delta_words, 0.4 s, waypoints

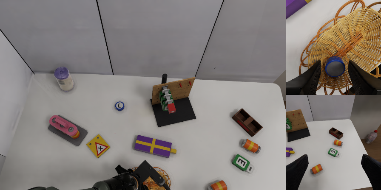R 355 654 9, 16 49 86, 98 -1 -18, 100. L -28 901 100, 15 98 15, 69 1 -73, 50. Camera 942, -1 89 46, 100 1 0

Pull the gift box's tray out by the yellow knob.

R left 30 down 27 away 31 tipnear 11 ccw 3 tipleft 10 L right 3 up 51 near 2 tipright 1 open 1
